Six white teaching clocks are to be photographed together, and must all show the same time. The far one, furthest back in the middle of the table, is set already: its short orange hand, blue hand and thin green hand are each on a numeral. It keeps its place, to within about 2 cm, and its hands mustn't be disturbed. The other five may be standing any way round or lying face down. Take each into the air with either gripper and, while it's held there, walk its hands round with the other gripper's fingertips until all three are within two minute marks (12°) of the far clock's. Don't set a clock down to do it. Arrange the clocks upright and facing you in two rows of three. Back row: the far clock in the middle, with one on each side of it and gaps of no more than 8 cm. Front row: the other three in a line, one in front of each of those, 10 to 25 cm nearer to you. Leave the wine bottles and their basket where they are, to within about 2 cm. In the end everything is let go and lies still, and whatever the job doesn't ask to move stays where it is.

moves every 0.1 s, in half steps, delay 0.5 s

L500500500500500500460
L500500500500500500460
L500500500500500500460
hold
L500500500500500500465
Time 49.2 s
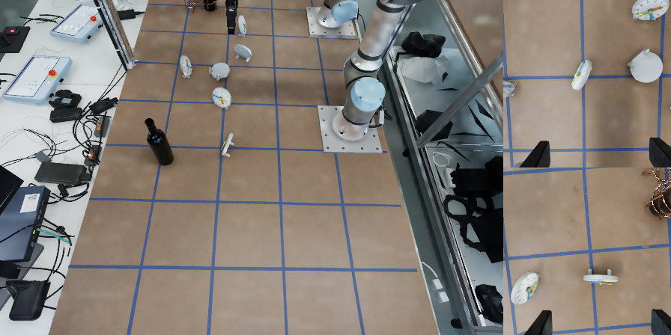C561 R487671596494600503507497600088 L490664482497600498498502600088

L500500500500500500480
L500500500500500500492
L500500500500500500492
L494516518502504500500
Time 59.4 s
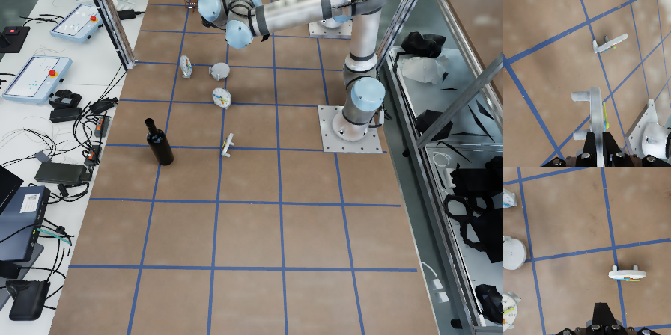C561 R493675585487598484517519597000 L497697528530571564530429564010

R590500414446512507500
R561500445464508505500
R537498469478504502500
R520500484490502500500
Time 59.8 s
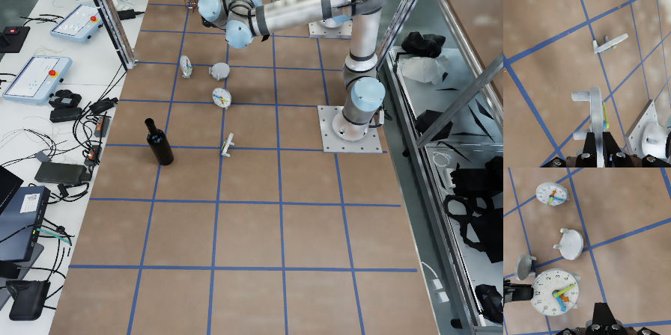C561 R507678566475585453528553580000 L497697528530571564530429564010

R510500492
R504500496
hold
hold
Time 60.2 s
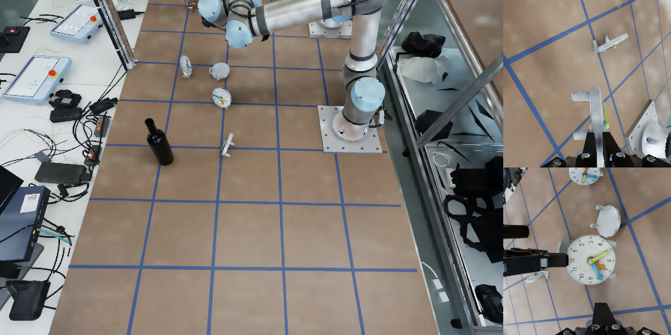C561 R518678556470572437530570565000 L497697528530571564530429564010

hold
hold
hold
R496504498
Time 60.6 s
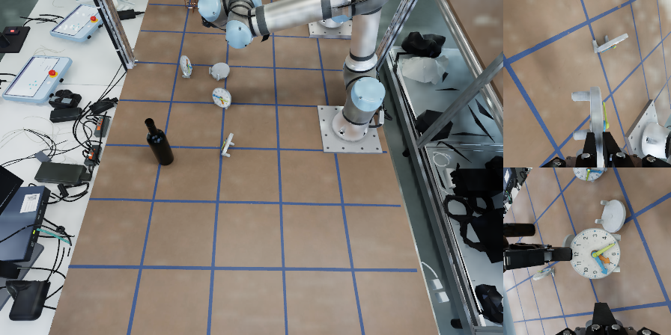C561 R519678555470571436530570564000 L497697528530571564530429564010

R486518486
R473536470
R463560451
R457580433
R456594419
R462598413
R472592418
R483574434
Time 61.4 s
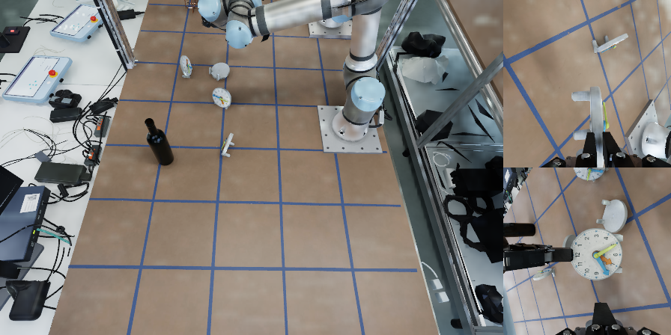C561 R517681553470571436530571564000 L497697528530571564530429564010

R489552454
R495532472
R498518486
R498510494
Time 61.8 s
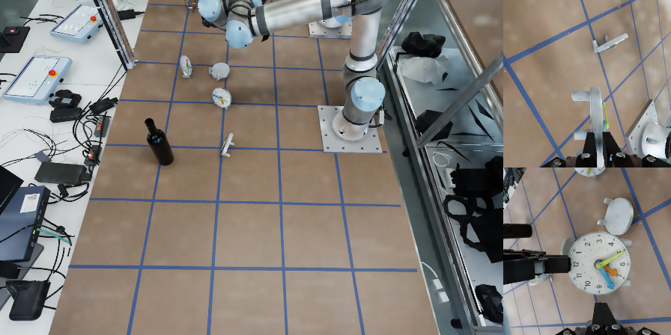C561 R511692542470571436530570564000 L497697528530571564530429564010

R498506498
hold
hold
hold
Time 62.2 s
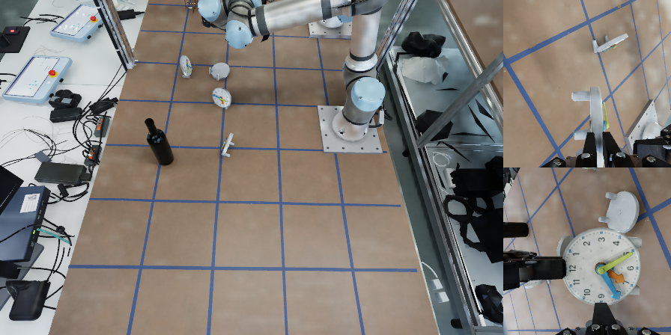C561 R511697538470571436530571564000 L497697528530571564530429564010

hold
hold
hold
R502510504
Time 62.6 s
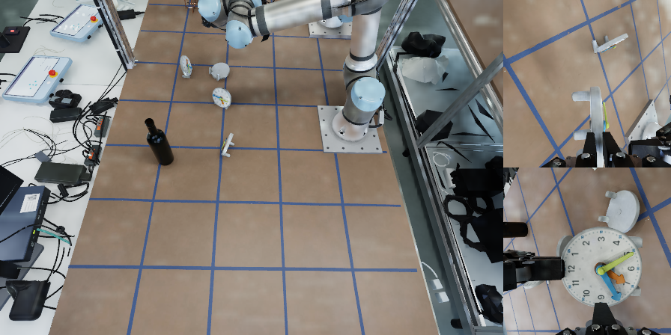C561 R510698537470571436530570564000 L497697528530571564530429564010

R502522508
R502532510
R502540512
R502544514
R502546514
R504542512
R502534506
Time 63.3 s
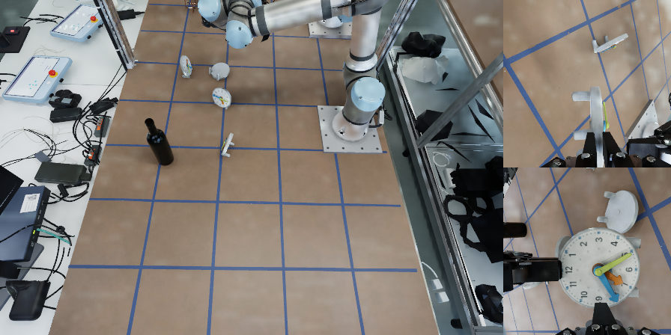C561 R510699538470571436530570564000 L497697528530571564530429564010

R500526500
R498522494
R496518492
R498514490
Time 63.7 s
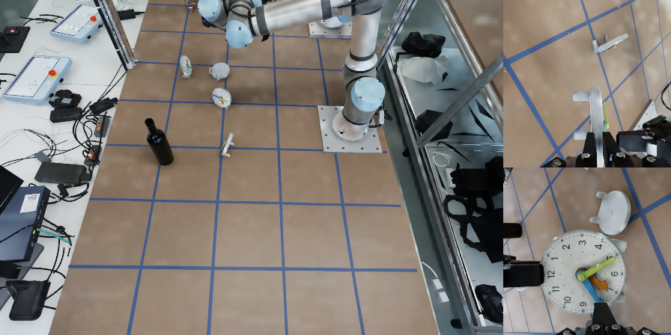C561 R511705540470571436530570564000 L497697528530571564530429564010

R500510492
R502502488
R504496484
R506488480
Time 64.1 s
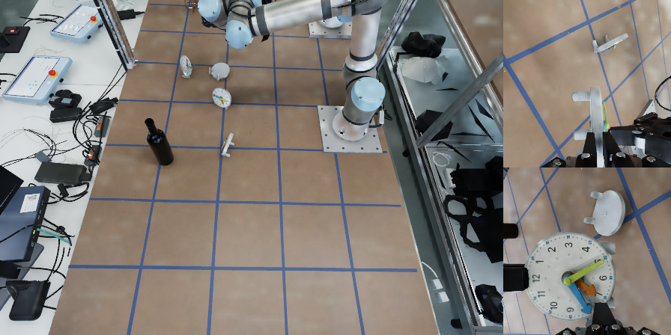C561 R510707540470571436530570564000 L497697528530571564530429564010

R506484476
R506480474
R504478474
R502476474
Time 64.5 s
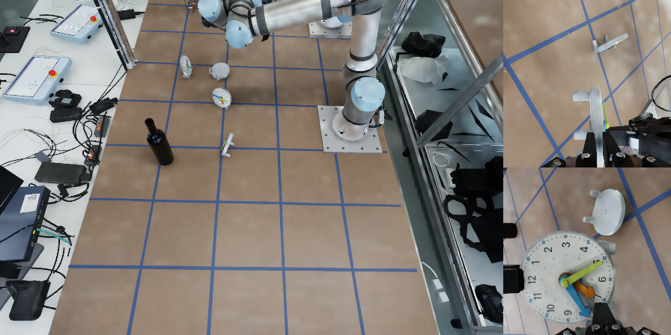C561 R511709538470571436530570564000 L497697528530571564530429564010

R500476474
R498474476
R496474476
R494478480
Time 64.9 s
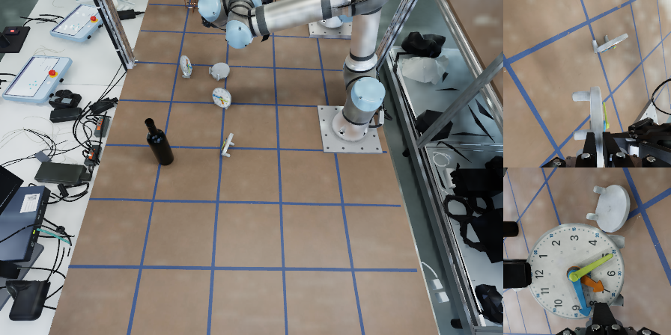C561 R511707536470571436531570564000 L497697528530571564530429564010

R494480484
R494484488
R496488490
R498492496
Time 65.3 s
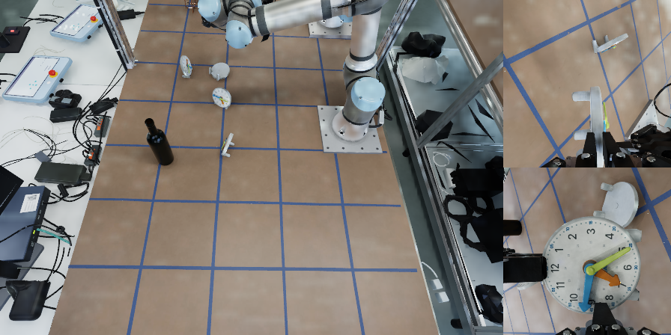C561 R511704532470571436531570564000 L497697528530571564530429564010

R502494500
R506490506
R508484512
R502492522
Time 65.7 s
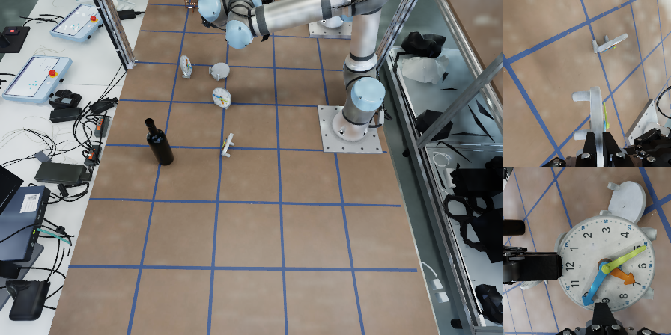C561 R510702531470571436530570564000 L497697528530571564530429564010

R499502528
R493512532
R489516532
R490518522
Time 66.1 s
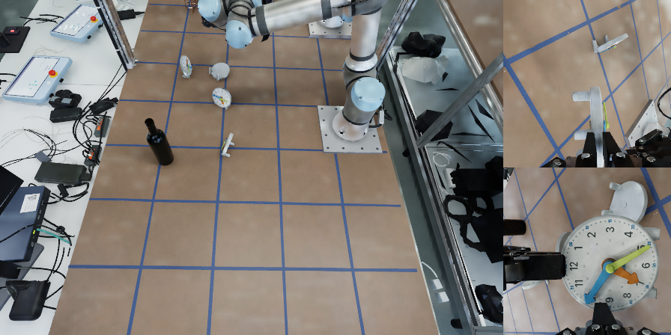C561 R510701531470571436530570564000 L497697528530571564530429564010

R490518510
R492518498
R492518490
R494516490
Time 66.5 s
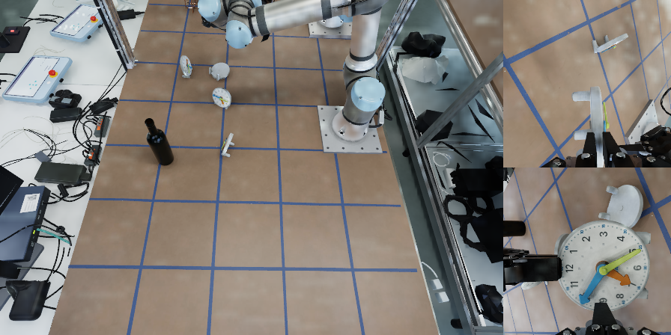C561 R510702534470571436530570564000 L497697528530571564530429564010

R496512492
R494512502
R494512510
R490516518
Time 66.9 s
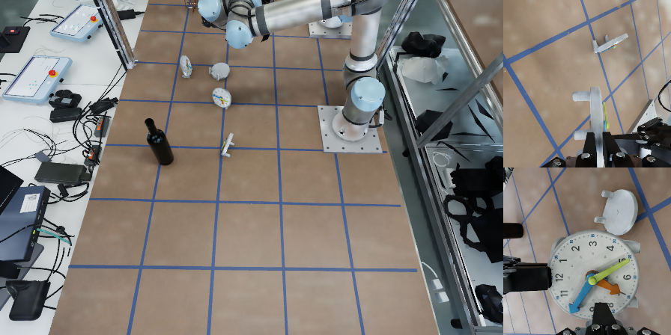C561 R509704535470571436530570564000 L497697528530571564530429564010

R488518524
R484518526
R481518528
R476514526
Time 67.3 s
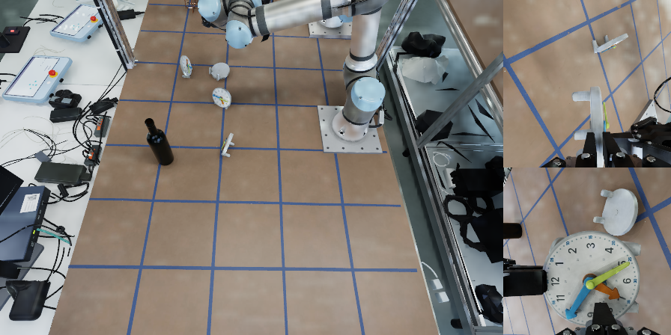C561 R508705535470571436530570564000 L497697528530571564530429564010

R474510524
R470506519
R466498515
R464494509
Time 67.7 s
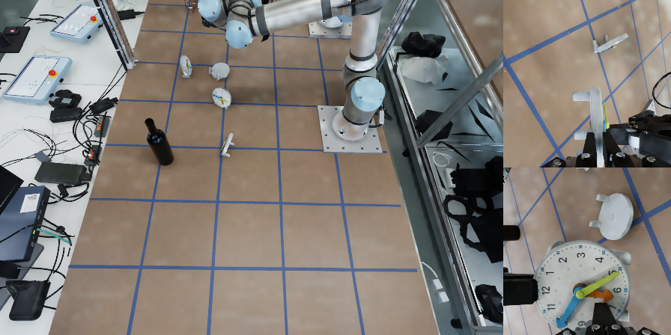C561 R506708538470571436530570564000 L497697528530571564530429564010

R464490507
R472490503
R472488501
R474486496
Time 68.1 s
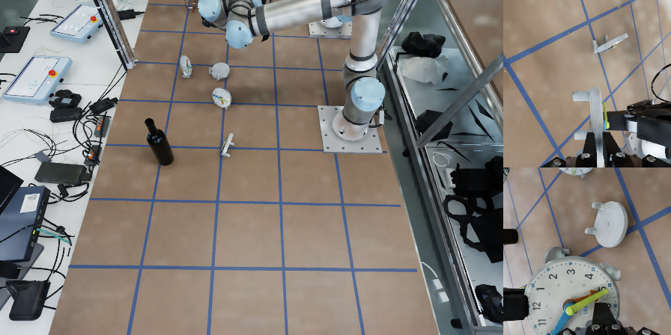C561 R503709541470571436530570564000 L497697528530571564530429564010

R474482492
R474478488
R478480488
R482484488
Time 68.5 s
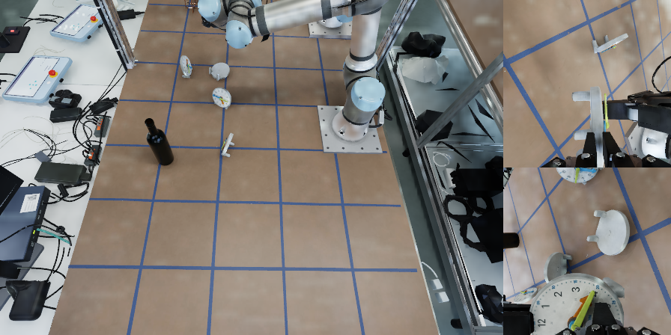C561 R499707541470571436530570564000 L497697528530571564530429564010

R488488490
R492492492
R496494498
R498496502
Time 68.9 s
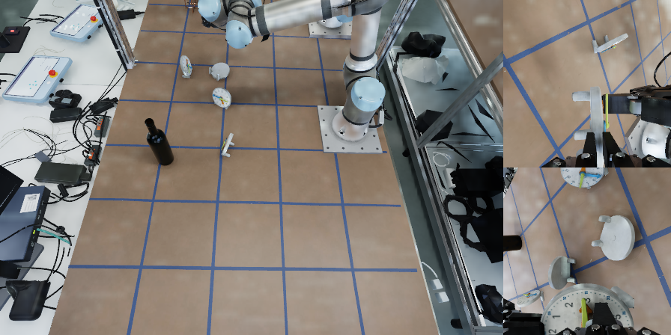C561 R496705540470571436530570564000 L497697528530571564530429564010

R500496502
R502490510
R506482516
R506482514
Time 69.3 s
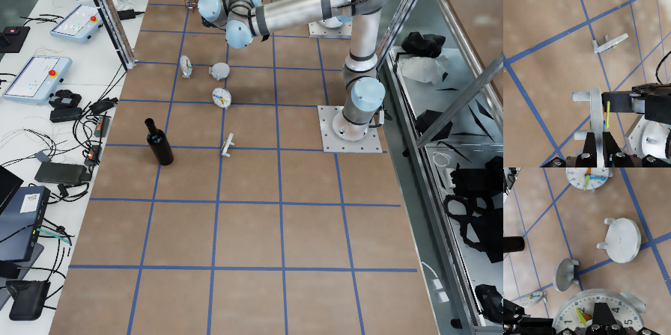C561 R495704539470571436530570564000 L497697528530571564530429564010

R506486510
R504490506
R502494504
R502496502
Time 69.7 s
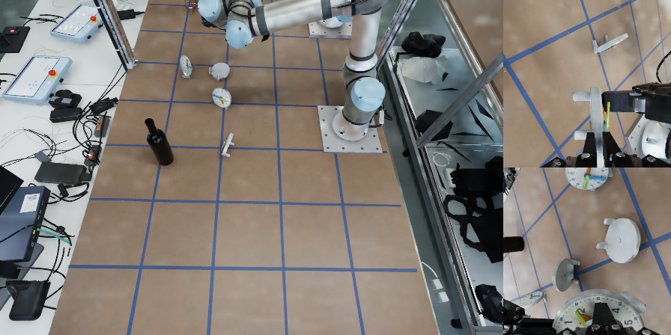C561 R495704540470571436531570564000 L497697528530571564530429564010

hold
hold
R506496490
R512492480
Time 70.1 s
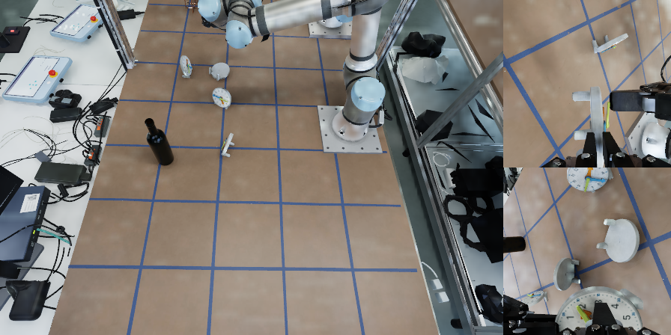C561 R495702541470571436530570564000 L497697528530571564530429564010

R517486472
R521482468
R523480466
R523478464
R523478462
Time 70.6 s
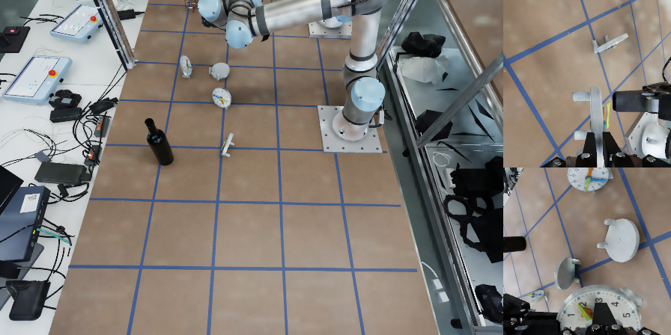C561 R496701541470571436530570564000 L497697528530571564530429564010

R519480468
R512488474
R504496480
R498504484
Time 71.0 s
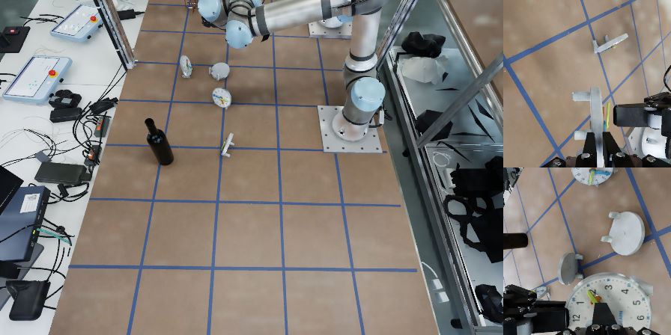C561 R499699537470571436531570564000 L497697528530571564530429564010

R494510484
R496512486
R496510490
R506510492
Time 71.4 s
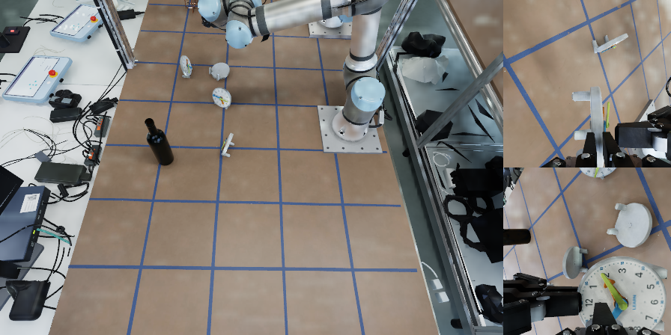C561 R501697534470571436530570564000 L497697528530571564530429564010

R514510494
R522514498
R528518499
R528518503
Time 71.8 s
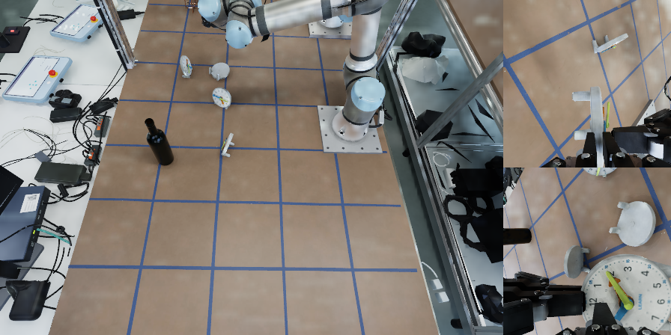C561 R501698532470571436530570564000 L497697528530571564530429564010

R528520507
R524524512
R522524516
R516526520
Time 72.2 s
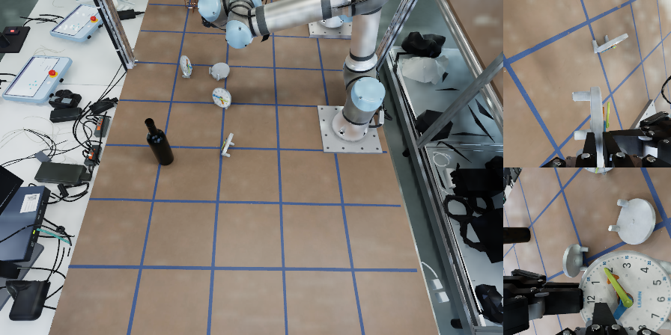C561 R502699532470571436530570564000 L497697528530571564530429564010

R512526524
R504524526
R498524526
R496518520
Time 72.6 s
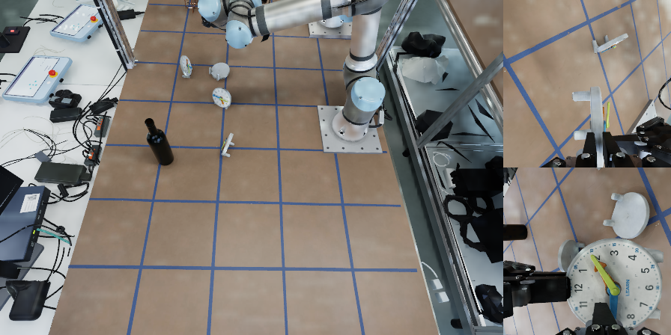C561 R506702533470571436530570564000 L497697528530571564530429564010

R492516518
R490514518
R488514516
R486512516
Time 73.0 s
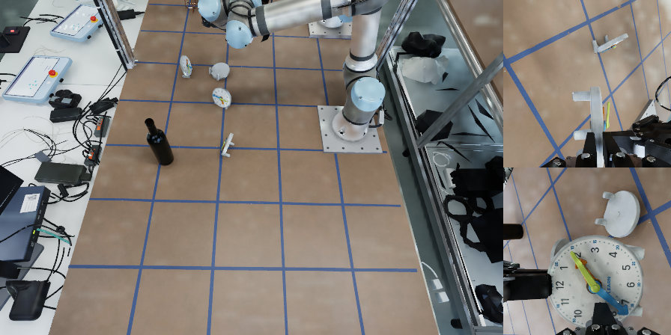C561 R507705536470571436530570564000 L497697528530571564530429564010

R486512516
R488512514
R488512514
R490510510
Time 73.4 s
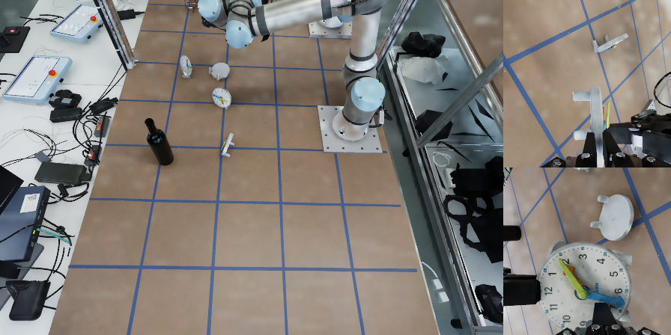C561 R506706538470571436530570564000 L497697528530571564530429564010

R492510508
R492508508
R494508506
R494506506
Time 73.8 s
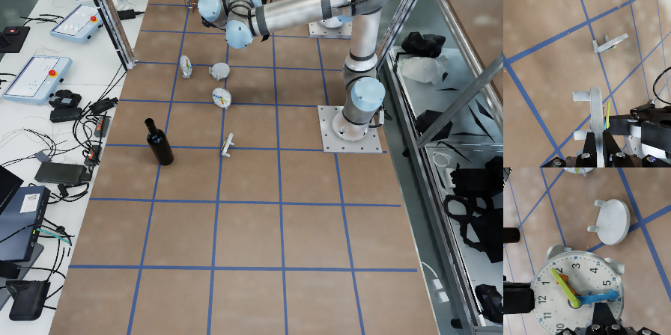C561 R505707540470571436530570564000 L497697528530571564530429564010

R496506506
R498504504
R502504504
R502502504
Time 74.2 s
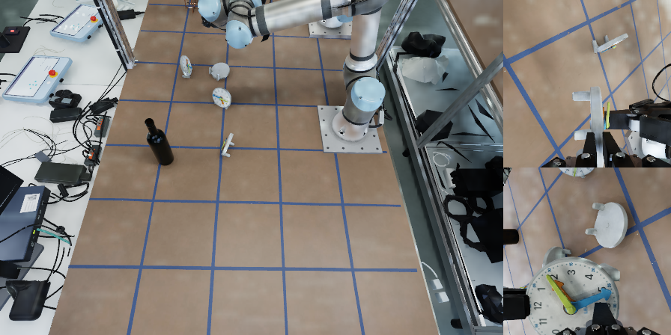C561 R504708541470571436530570564000 L497697528530571564530429564010

R504496508
R506488512
R506488512
R504492508
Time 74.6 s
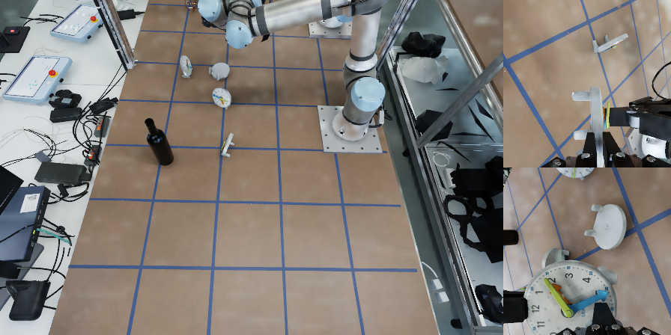C561 R504708542470571436530570564000 L497697528530571564530429564010

R502496506
R500498502
hold
hold
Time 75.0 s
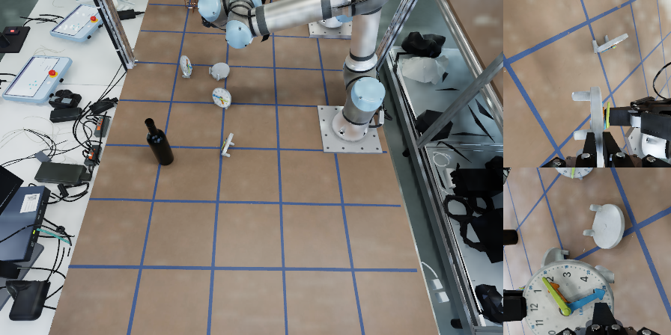C561 R504708543470571436530570564000 L497697528530571564530429564010

R490494498
R478490496
R468484497
R462482495
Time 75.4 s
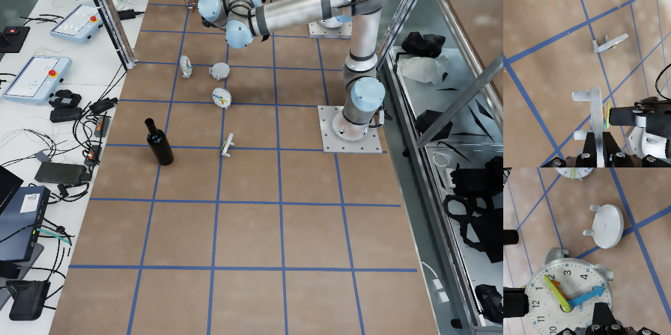C561 R505707543470571436530570564000 L497697528530571564530429564010

R458480495
R456480493
R456478493
R458480495
R468488493
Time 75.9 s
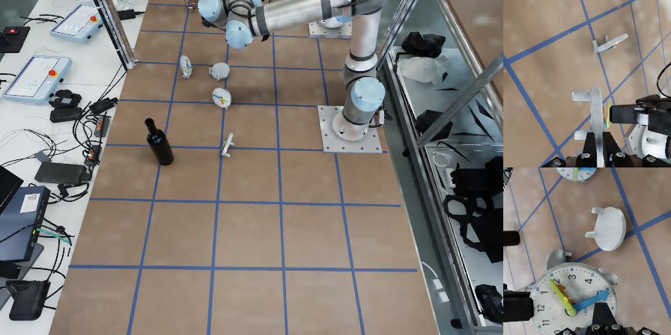C561 R502706543470571436530570564000 L497697528530571564530429564010

R476496492
R484504490
R490510490
R494508490
